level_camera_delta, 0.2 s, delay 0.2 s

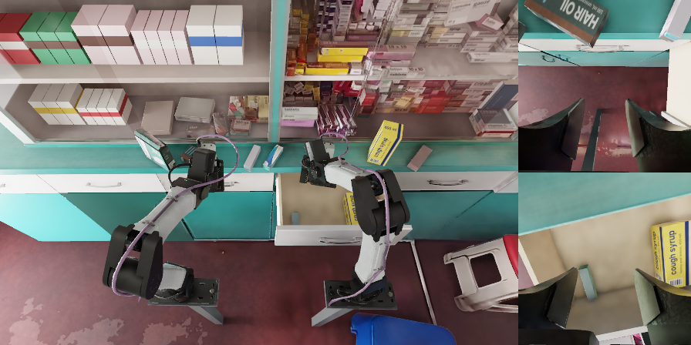R 209 967 560, 15 84 51, 97 -4 -22, 76. L -174 875 506, -1 72 70, 100 1 1, 54. Camera 1185, -1 85 53, 100 1 0

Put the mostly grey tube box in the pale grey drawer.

R446461533516513500499 L500500500500500500501
